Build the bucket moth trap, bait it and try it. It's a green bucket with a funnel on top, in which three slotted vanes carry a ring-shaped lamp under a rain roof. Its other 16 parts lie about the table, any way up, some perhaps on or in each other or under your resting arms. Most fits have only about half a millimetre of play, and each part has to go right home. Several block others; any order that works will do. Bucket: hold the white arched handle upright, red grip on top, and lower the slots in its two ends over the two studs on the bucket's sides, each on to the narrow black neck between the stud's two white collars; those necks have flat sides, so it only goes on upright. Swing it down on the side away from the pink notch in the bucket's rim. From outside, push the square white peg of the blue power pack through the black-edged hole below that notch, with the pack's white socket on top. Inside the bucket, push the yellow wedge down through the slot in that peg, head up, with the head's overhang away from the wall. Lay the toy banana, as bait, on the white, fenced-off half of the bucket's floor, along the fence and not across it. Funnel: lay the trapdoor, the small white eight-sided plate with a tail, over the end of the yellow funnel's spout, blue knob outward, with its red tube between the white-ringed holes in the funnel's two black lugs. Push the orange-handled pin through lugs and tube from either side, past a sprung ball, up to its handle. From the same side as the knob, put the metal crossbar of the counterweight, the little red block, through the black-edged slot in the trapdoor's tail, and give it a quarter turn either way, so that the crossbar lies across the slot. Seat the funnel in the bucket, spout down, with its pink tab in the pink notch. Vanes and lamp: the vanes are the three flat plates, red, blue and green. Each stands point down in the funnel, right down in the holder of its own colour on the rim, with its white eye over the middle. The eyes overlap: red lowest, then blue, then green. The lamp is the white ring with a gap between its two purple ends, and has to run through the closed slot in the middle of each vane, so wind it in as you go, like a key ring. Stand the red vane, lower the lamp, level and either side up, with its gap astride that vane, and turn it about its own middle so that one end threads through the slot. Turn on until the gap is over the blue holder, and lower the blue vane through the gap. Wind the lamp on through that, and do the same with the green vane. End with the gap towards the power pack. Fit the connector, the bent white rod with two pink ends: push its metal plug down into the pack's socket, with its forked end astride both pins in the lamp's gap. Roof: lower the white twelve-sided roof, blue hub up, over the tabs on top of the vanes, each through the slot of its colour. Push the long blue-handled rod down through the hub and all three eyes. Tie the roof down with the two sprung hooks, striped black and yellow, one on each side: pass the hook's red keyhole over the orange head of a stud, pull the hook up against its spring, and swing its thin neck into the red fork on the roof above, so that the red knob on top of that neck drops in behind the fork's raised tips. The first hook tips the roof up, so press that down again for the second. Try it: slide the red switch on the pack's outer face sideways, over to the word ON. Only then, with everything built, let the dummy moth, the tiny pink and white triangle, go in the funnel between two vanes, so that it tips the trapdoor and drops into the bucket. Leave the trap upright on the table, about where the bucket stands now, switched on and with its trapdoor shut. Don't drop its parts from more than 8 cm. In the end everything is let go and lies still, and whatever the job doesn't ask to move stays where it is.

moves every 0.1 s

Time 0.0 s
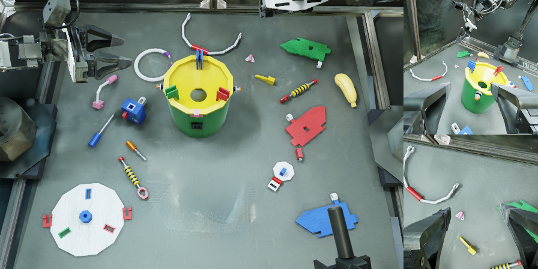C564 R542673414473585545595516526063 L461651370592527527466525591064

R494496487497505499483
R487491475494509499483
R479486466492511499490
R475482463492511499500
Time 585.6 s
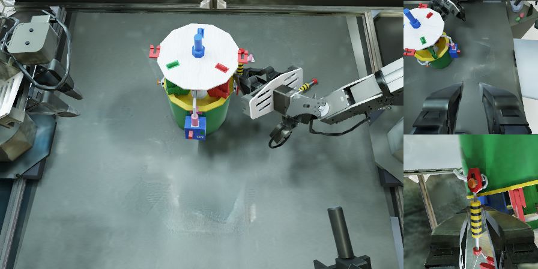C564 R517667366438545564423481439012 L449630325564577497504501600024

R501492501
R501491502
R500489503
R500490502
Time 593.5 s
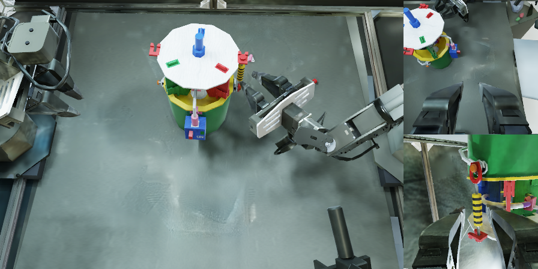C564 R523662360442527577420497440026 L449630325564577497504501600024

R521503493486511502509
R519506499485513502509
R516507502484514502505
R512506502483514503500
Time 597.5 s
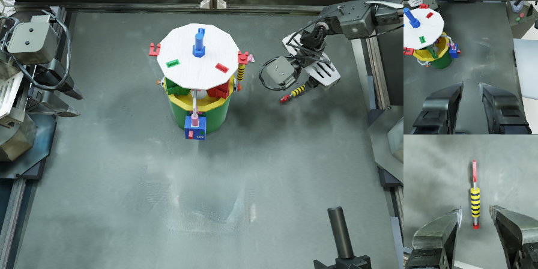C564 R560697377497600499445500584035 L449630325564577497504501600024

R496500500
R497500500
R497499500
hold
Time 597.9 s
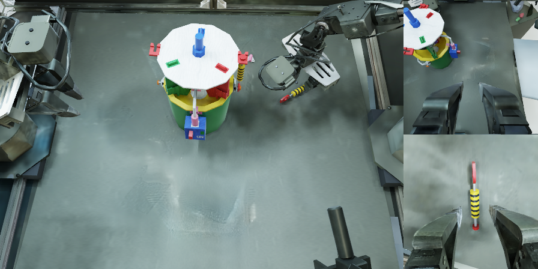C564 R559697377496600498445500584035 L449630325564577497504501600024

hold
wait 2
R498506500
R498511500
R499514499
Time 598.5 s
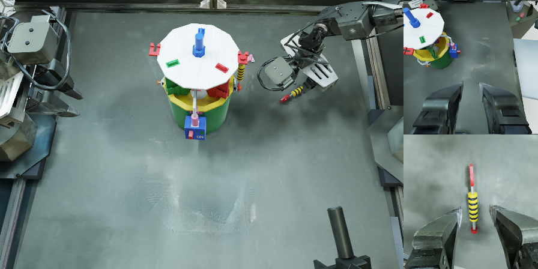C564 R558699377495600499445499584035 L449630325564577497504501600024

R501510499
R502509498
R501509498
R502510498
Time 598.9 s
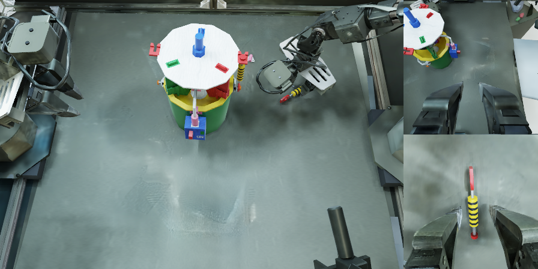C564 R558702377495600499446499584035 L449630325564577497504501600024

R501510498
R502509498
R502508498
R502506498
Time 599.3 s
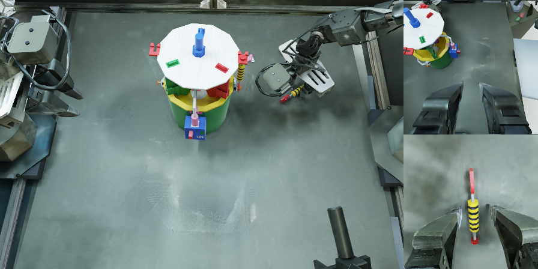C564 R558704377495600499446499584035 L449630325564577497504501600024

R502503498
R502502498
R502502498
R502502498
R501501499
R501501499
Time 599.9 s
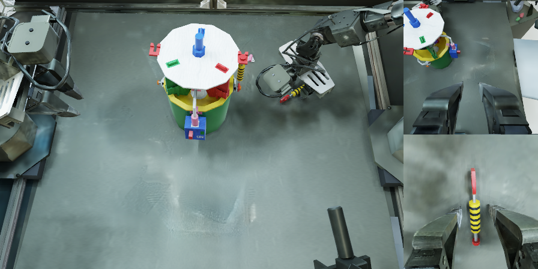C564 R558705377496600498446499584035 L449630325564577497504501600024

hold
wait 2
R500500499499500499465
R499500500499500500465
R499499500500500500480
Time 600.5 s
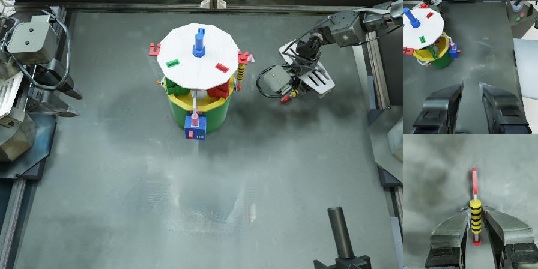C564 R559705377497600498445500584012 L449630325564577497504501600024

R499500500500500500489
R499500500500500500489
R498499501500500500489
hold
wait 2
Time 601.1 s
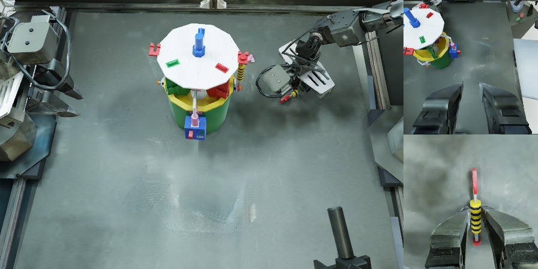C564 R559705377497600497445501584012 L449630325564577497504501600024

hold
R499485500501500501490
R499470500
R498473501
R496470501503499505490 L501501501501502495506
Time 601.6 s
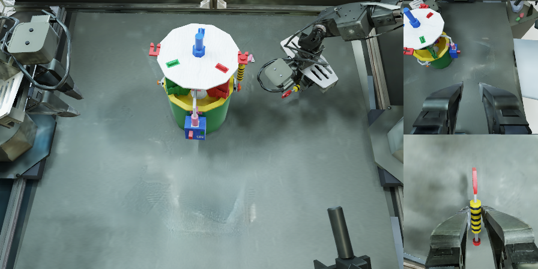C564 R559698377496600498445500584012 L449630325565576497504501600025

R494463500505499509490 L502502502502505491506
R493456499506499511490 L502503503504507489500
R496471498504499507490 L500504503503505493500
R497472497505499508490 L500504502504506492500
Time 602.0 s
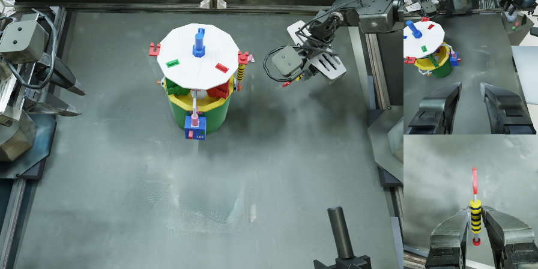C564 R557687377487599503445490583012 L450630326572569495509499600030

R496466497506498510490 L501505503504507490500
R496462496507498512490 L501506502505507489500
R495462495507498512490 L501505503505507488500
R494461495507497513490 L501506503506508487500
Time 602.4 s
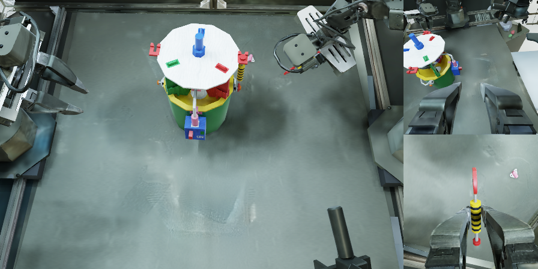C564 R554672376472595512446474580012 L451630327581558491517492598030

R494465495507497512490 L502505502506507488500
R489466494506496512490 L502506503506506489500
R484466492506495512490 L502505504507506488500
R481465492506495512490 L502505505507506488500
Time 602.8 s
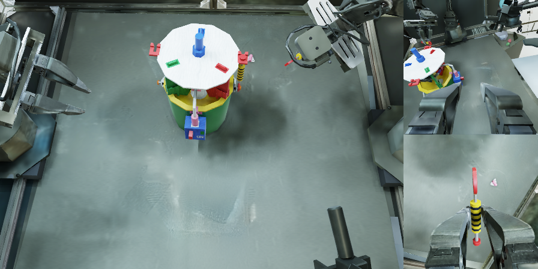C564 R552662374460590517446462576012 L451631327588547487522484596030

R476464490505494513490 L501506505508505489500
R472465488505493512490 L502505505507504489500
R470466487504492512490 L502506505508504489500
R478476491503494508490 L501505504505503493500
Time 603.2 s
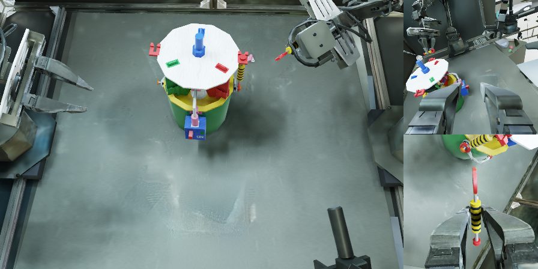C564 R542650369446582518446450568012 L452631329593533485525472593030

R477478490502495508490 L501506504506502493500
R472477488502494508490 L501507505507502492500
R467474484502492509490 L502507504509504490500
R476482488501495507490 L501506504506502494500
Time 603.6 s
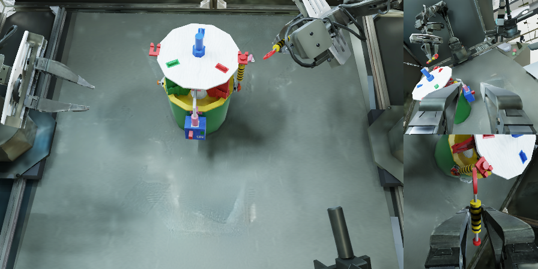C564 R535644366439578516445445563012 L453631330596525484525463590030

R474483488501495506490 L501506505506501494500
R469483486501494507490 L501508503508502493500
R463481482501493508490 L502507505510502491500
R474486488500495506490 L501506504507501494500
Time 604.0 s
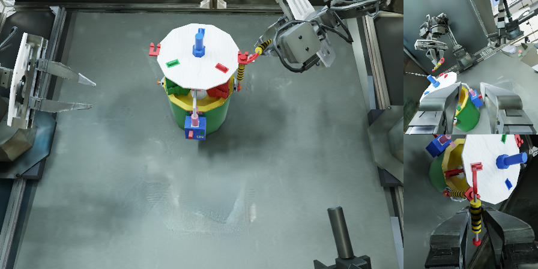C564 R525640361433574512444440558012 L453632331597516483523453585030

R473486488500496505490 L501507504507501495500
R469486485500495506490 L501508504509502495500
R463484481500494507490 L502508505510502493500
R473487486500496505490 L501507504507501496500
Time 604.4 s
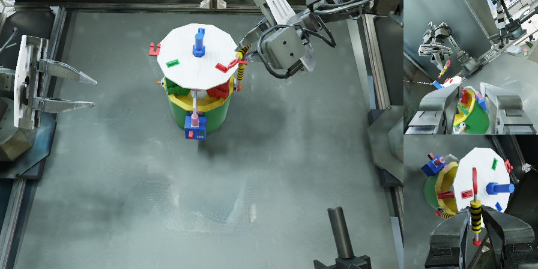C564 R515636355429570507443437553012 L454632332598508482519441579030

R473487487500496506490 L501508504507501496500
R468484486500496507490 L502510503509502496500
R462483482500495508490 L502510507511501495500
R473487487499496506490 L502509505507500497500
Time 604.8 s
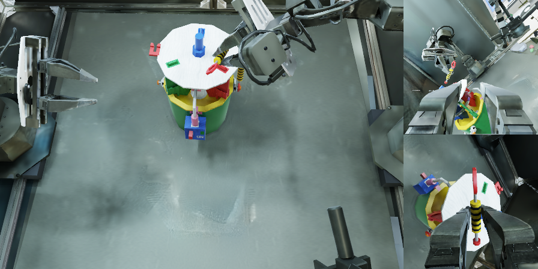C564 R504633350425566503444434550012 L454633334598502481515431570030

R473486486499496506490 L502510504507501498500
R469485485499497506490 L503511504508501498500
R463484480500496507490 L503510507511501497500
R474486484500497506490 L502510506507501499500
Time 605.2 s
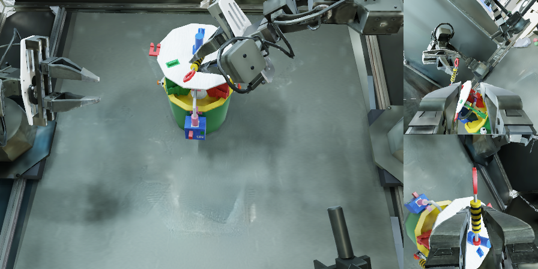C564 R494631345422562499445431547012 L455633335598499479512421561030

R474488485499497506490 L502511506507501499500
R468486486498498507490 L503511505508502499500
R462486482499497508490 L503512506510503499500
R474487485499498507490 L502510506506502500500
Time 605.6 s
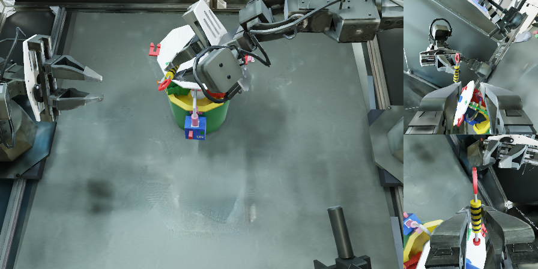C564 R484630340419558496447429546012 L456635336597498476510414550030

R474491485499498506490 L502510508506505500500
R469494484499498506490 L503513508508508500500
R471495485498498505490 L503510511507507500500
R476498486498498504490 L506507508502511500500
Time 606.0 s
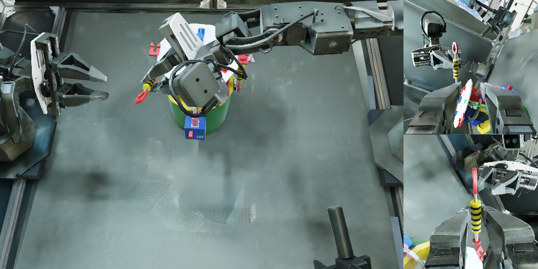C564 R475631335417555493448428545012 L457639338594501467515409539030

R480500489498499503490 L508504505499514500500
R485500492499499503490 L508503506497512500500
R489500493 L508500503497507500500
R491499494500499502490 L508499501498503500500
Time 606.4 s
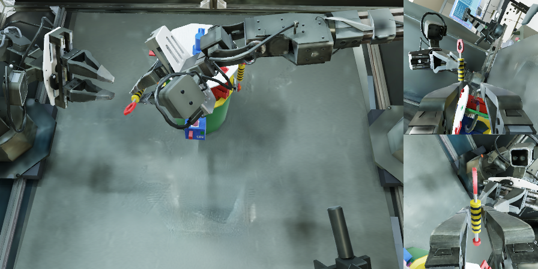C564 R470636333417556491447428545012 L459640339589501455520409537030

R493499496 L508498499
R494498497 L508498498
R495496497 L507498499498500499500
R495497497499500502490 L507498499
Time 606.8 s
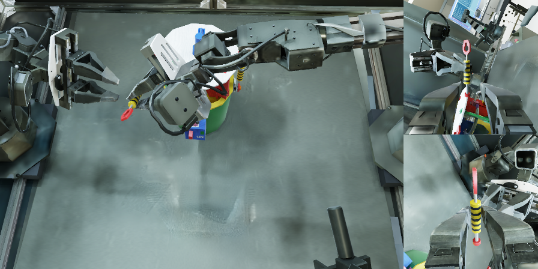C564 R468639332418557491446429544012 L461641338589501454521410537030

R495496497 L507497500
R495496497499500501490 L507497500498500499500
R496493497 L505498501
R498491498 L503498501
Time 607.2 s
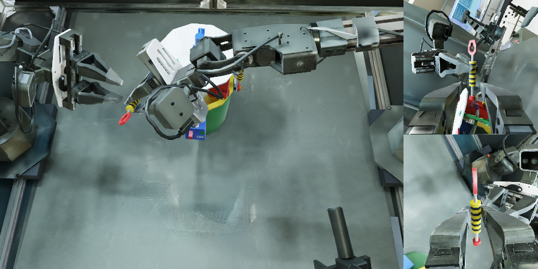C564 R467641331419558490445429544012 L463641338588501453521410538030

R499489499 L502496501
R499488500499501503490 L502497501
R499488499500500503490 L501497501
R499489499500500503490 L501497501
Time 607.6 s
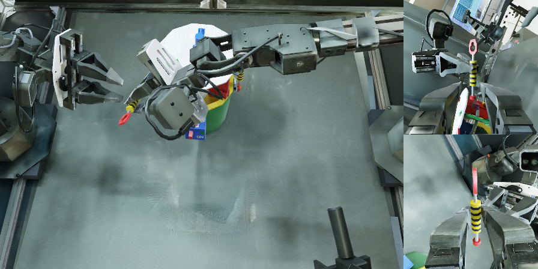C564 R467641331419558490445429544012 L463641338588501453521410538030

R499490499 L501497500
R499490499 L501498500
R500492500
R501493501
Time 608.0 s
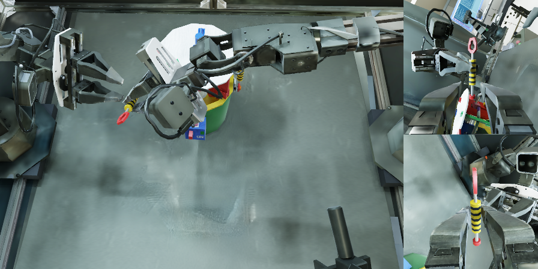C564 R467639331418556490446428544012 L463640338588500453520410539030

R501495501
R500498501
hold
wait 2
L506500497
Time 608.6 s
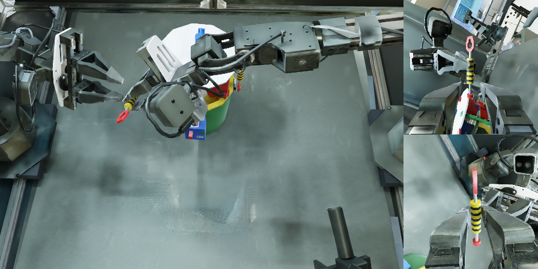C564 R467638331417556490446428544012 L463640338588500453520410539030

L511500495
L511500494
L509500495
L509500496
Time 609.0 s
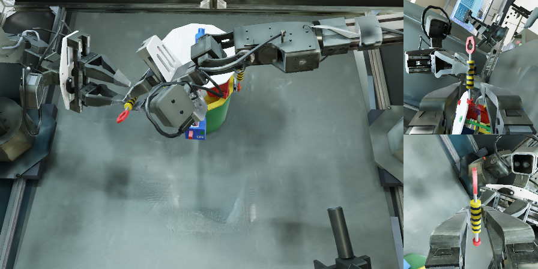C564 R467638331417556490446428544012 L467640336588500453521410539030

L509499496
L508500496
L507499497
L506500497
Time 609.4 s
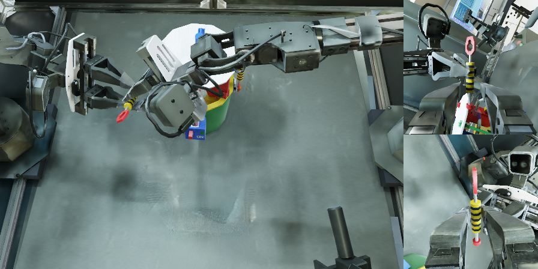C564 R467638331417556490446428544012 L469640335589500453521411540030

L506500497
L504500498
L502499499
hold
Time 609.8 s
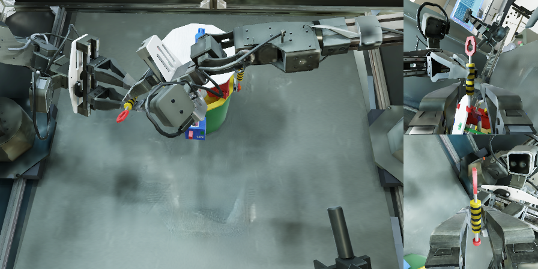C564 R467638331417556490446428544012 L470640334589500454521411540030

hold
hold
L500500499501500499470
L501500500501500499470
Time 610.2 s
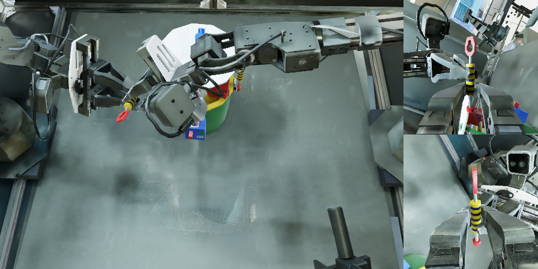C564 R467638331417556490446428544012 L471640334589500454520410539014

L500500500500500499484
L500501499500500500489
L499502499500500500489
L500500500500500500489
L500500500
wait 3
R500500500500500500514
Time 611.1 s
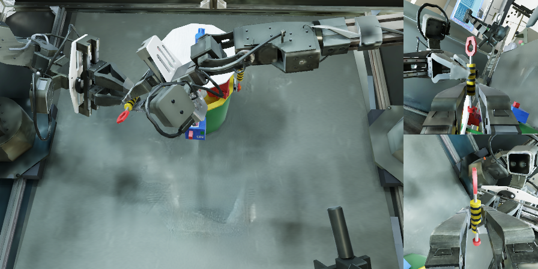C564 R467638331418556490446428544013 L471639334589499454520410538011

R500500500500500500514
R500500501500501500511
hold
hold
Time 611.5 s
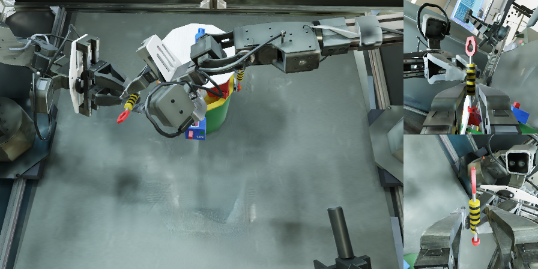C564 R467638331417555491447428544025 L471639334589499454519410539011

hold
hold
hold
hold
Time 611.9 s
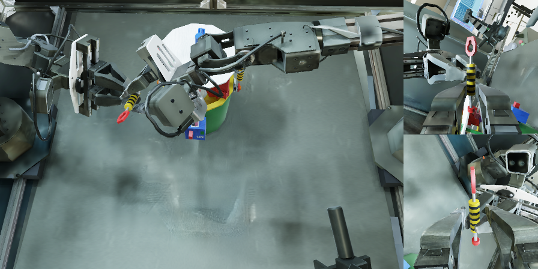C564 R467638331417555491447428545025 L471639334589499454519410538011

R501501498
hold
R511493500 L499501505506502495490
R522486501499499500500 L498503510512503491490
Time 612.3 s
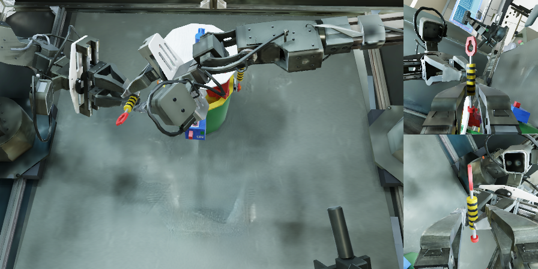C564 R468636331417555491447428545025 L470640334588499452517407534011

R526487498493502503500 L499498515515503488490
R526493495488504505500 L499492517516504487490
R520500492484506507539 L499487516516504486490
R516503491482508507539 L499487517517504486490
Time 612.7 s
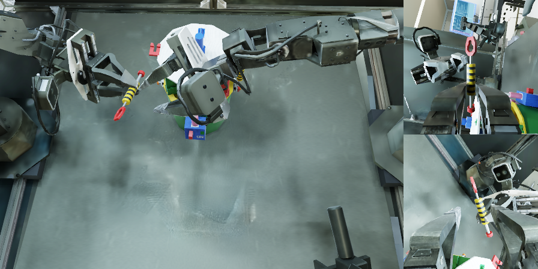C564 R477632329413547488455432558048 L470639339585496447504401515011

R513508489482509507525 L499485517517504485490
R512509487482509507506 L499485517517504485490
R510512486482510507500 L499484517517504486490
R510512487482511507500 L499484517517504486490
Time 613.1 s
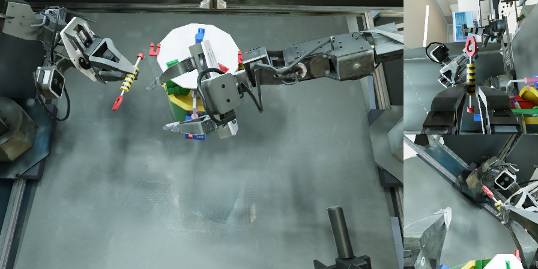C564 R480633325407535489470443576063 L470635344581493441487401494011

R509513488483512506500 L499484517517504486490
R508512488484512506500 L498485517517504486490
R506514489484514505500 L498485517517504486490
R505514491485515505500 L498484518517503486490
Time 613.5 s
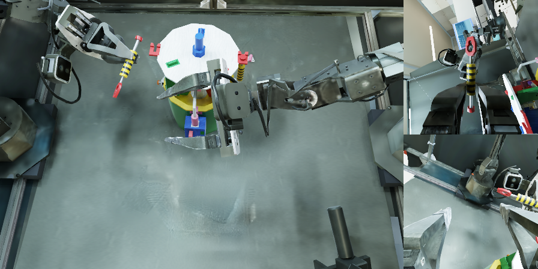C564 R482634322403525496485456589063 L469631348576492436472407478011

R503518493486515504500 L498484517517503486490
R502523496488516503500 L498484517518504486490
R501526498489517501500 L498484517518504486490
R500527500490518501500 L498484517518504486490
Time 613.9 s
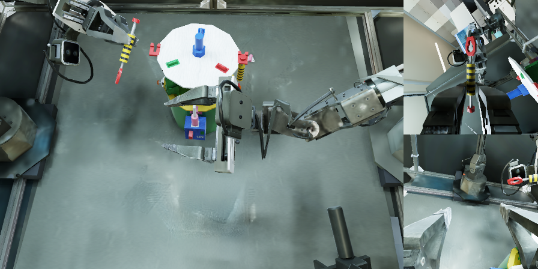C564 R483638320403518514509475596063 L469626354571493430454421461011

R498529503491519501500 L498484517517503486490
R497527505492520501500 L498485517517503486490
R495525507494521501500 L497488517518503486490
R494524508495521501500 L497490517518504485490
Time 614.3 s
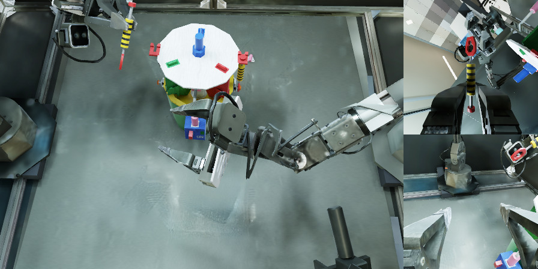C564 R482645322408518536533486593063 L468623359567496426440439449011

R492525510495521501500 L497496517518504486490
R492525510495520501500 L497501516518504486490
R491523510496520502500 L497516517517503487490
R490522509496520502500 L498527516517503487490
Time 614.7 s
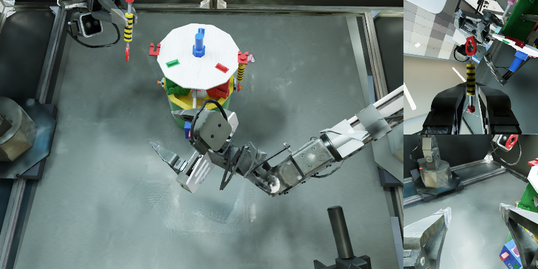C564 R480652327420519557557495582063 L468627364562501422428461442011

R493516505498513501500 L498521513511501491490
R495513504498511501500 L498523508507501494490
R495512504498511501500 L498529507506501495490
R494515504498512501500 L498536506506501496490
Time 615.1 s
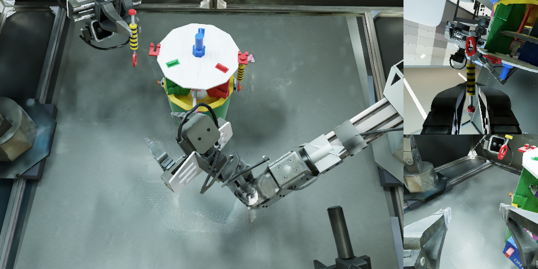C564 R478656329430520568569500572063 L468637366561503420424473441011

R496510502500508501500 L498525505503500498490
R495511503499508501500 L499526504502499498490
R495511503498510502500 L499531503503499497490
R494512505498512502500 L499535503503500497490
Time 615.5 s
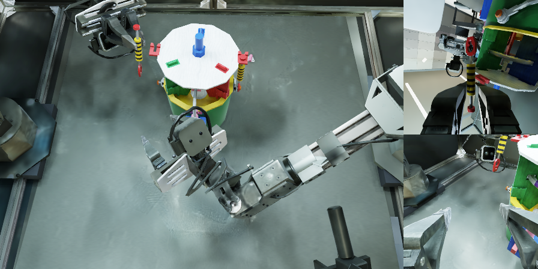C564 R477660331438521575578505563063 L468648367560504420423477441011

R496509503500508501500 L499523502
R495509504499509501500 L500519502502499499490
R495509506498510502500 L502518502503499499490
R495511507497511502500 L502518501
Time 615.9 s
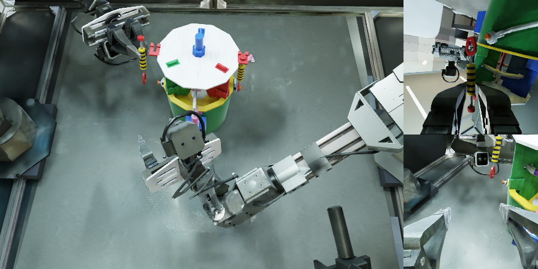C564 R475662331447523581584509553063 L469656368561505421423478440011

R496508507498508502500 L501513500
R496507508498509502500 L503507499
R495509509498510502500 L505504498502500498490
R495509509498510503500 L506502498
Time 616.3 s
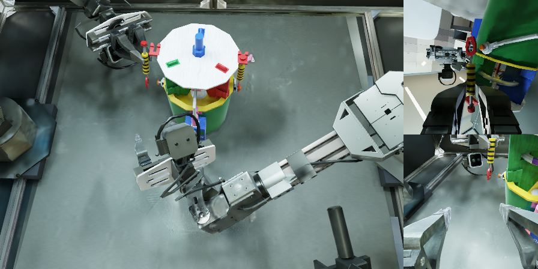C564 R474665333455525586589515543063 L470660368561505421423478439011

R496508509498509502500 L506501499
R497505508499506501500 L507498500
R498502505 L509497500
R498501504 L509496500
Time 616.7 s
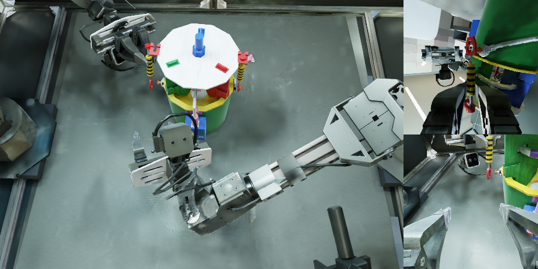C564 R474666334460527588591518536063 L472661368561505421423479440011

R499502504 L506495500
R499500505 L504495501
R499500504 L502495501
L502495502
